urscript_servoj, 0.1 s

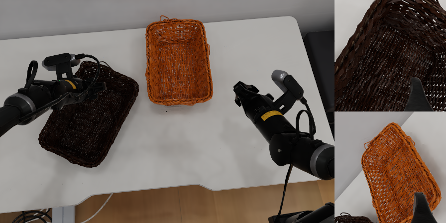R joints 20 78 -19 24 -25 35, 322 -227 260, 83 12 -55, -35 -66 -67, 31. L joints -17 107 -58 -5 14 -18, 405 166 182, 45 -18 -88, 0 -98 20, 39. Camera 10 -6 949, 37 -4 -93, -11 -99 0
servoj([0.3544, 1.3598, -0.3328, 0.4155, -0.4351, 0.6135]) # right
rq_move(175) # right
servoj([-0.3029, 1.8632, -1.0148, -0.0844, 0.2377, -0.3213]) # left
rq_move(156) # left

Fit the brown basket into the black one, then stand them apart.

servoj([0.3544, 1.3620, -0.3328, 0.4140, -0.4371, 0.6135]) # right
rq_move(176) # right
servoj([-0.3501, 1.9936, -1.1887, -0.1241, 0.3045, -0.3393]) # left
rq_move(157) # left
